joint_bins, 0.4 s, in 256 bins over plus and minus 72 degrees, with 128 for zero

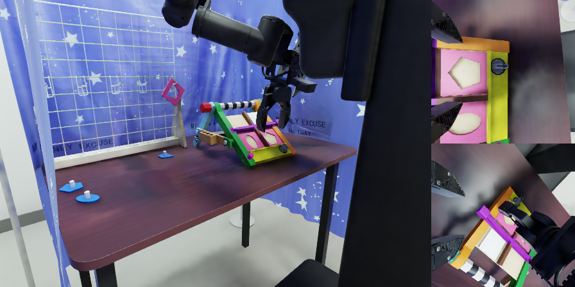R joints -60 -97 77 -140 -3 -7 56, 263 -198 216, 0 42 -91, 71 64 30, 60. L joints 93 175 57 -128 -26 35 -72, 210 -71 91, 15 -2 -99, 8 100 -1, 88. Camera -332 594 281, 76 -59 -27, -61 -79 -1

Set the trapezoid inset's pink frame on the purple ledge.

128 128 128 128 128 128 128 143 119 119 142 112 131 131 115 231
